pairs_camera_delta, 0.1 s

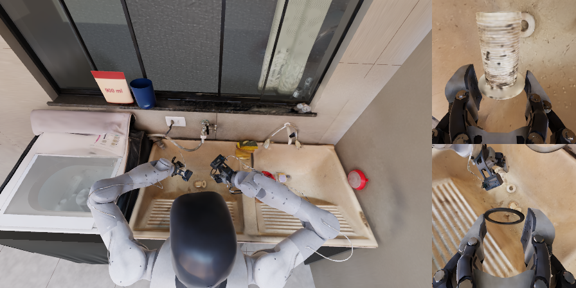R -8 145 978, -67 -9 73, 63 -59 51, 49. L -243 167 1263, 22 14 97, -50 87 -1, 60. Camera 1292, 3 -63 -78

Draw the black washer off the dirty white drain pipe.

R: position x=+3 y=-3 z=-3 rotation rx=+0.2 ry=+0.4 rz=+0.1 grip=-12 | L: position x=-8 y=+19 z=+31 rotation rx=-6.3 ry=-3.5 rz=+0.1 grip=-20
